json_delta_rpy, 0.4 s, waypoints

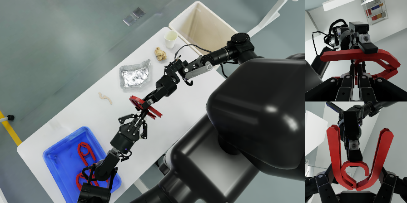R 262 95 437, -2 99 16, -33 -16 93, 80. L 243 89 426, 22 -97 7, 90 23 36, 7. Camera 112 169 1121, 19 -18 -96, -67 -74 0

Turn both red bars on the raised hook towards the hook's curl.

{"right": {"position": {"x": -2.4, "y": -0.6, "z": -2.1}, "rotation": {"roll": -0.2, "pitch": -0.2, "yaw": -0.1}, "grip": 0.79}, "left": {"position": {"x": 0.2, "y": 0.0, "z": 0.2}, "rotation": {"roll": 0.0, "pitch": 0.0, "yaw": -0.1}, "grip": 0.00}}
